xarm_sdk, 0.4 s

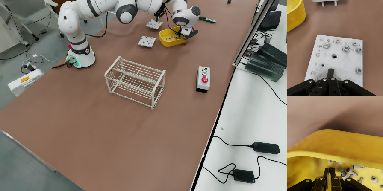R 497 104 20, -33 39 -86, -52 -84 -17, 9. L 241 173 50, 7 -53 -85, -99 -14 0, 0. Camera 861 -1133 869, -30 51 -81, 87 50 -1
right.set_servo_cartesian([497.0, 103.7, 20.0, -168.6, 28.7, -26.2])
right.set_gripper_position(86)
left.set_servo_cartesian([241.4, 173.4, 49.6, 179.8, -32.2, -81.9])
left.set_gripper_position(0)

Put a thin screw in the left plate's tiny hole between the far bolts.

right.set_servo_cartesian([491.4, 105.4, 51.5, -166.5, 28.4, -21.5])
right.set_gripper_position(1)
